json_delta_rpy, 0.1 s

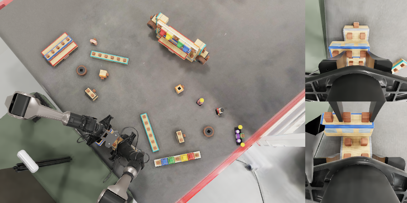R 187 -102 28, -11 65 -75, 99 16 0, 63. L 176 -37 80, 3 -18 -98, 99 17 0, 45. Camera 304 -226 1498, 10 10 -99, 74 -68 0

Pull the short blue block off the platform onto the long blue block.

{"right": {"position": {"x": -0.3, "y": -1.0, "z": -1.2}, "rotation": {"roll": -0.3, "pitch": 0.0, "yaw": 0.0}, "grip": 0.58}, "left": {"position": {"x": 2.4, "y": -5.0, "z": 12.5}, "rotation": {"roll": -2.0, "pitch": -0.8, "yaw": 0.2}, "grip": 0.36}}
